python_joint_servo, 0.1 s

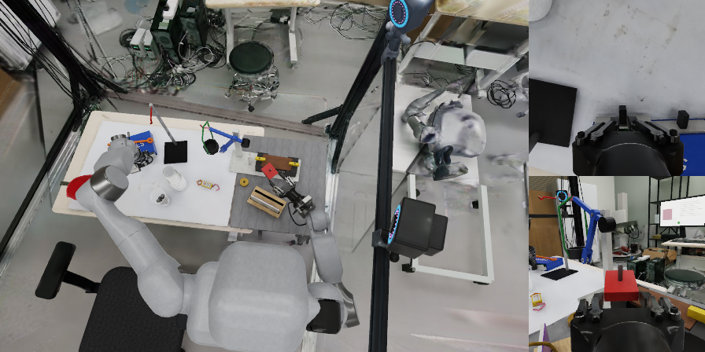R joints -67 67 19 105 17 -12 -30, 510 -42 143, 69 70 -18, 71 -70 -3, 52. L joints -45 -46 144 -55 23 -31 -1, 565 612 50, 27 14 -95, -44 90 0, 12. Camera 62 -32 1294, 36 2 -93, 10 -99 1
right.servo_j([-1.175, 1.162, 0.330, 1.829, 0.292, -0.211, -0.521])
right.gripper.move(0.052)
left.servo_j([-0.789, -0.802, 2.505, -0.963, 0.401, -0.546, -0.019])
left.gripper.move(0.012)

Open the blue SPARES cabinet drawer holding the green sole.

right.gripper.move(0.010)
left.servo_j([-0.880, -0.765, 2.541, -1.112, 0.418, -0.482, 0.026])
left.gripper.move(0.000)
